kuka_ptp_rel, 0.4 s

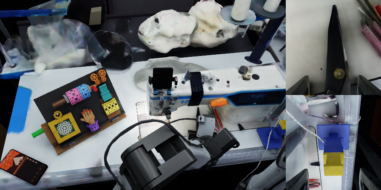R joints -45 98 91 -82 0 46, 219 -431 166, 1 -1 -100, -100 2 -1, 60. L joints -66 116 60 1 -38 -41, 270 -152 15, 74 -17 -65, -23 -97 -1, 54. Camera -95 109 820, 58 -7 -81, -13 -99 0

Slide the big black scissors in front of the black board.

R: GRIP(60.5)
L: PTP_REL {A1 -0.01, A2 -0.08, A3 -0.06, A4 -0.04, A5 -0.01, A6 0.00}
L: GRIP(54.7)
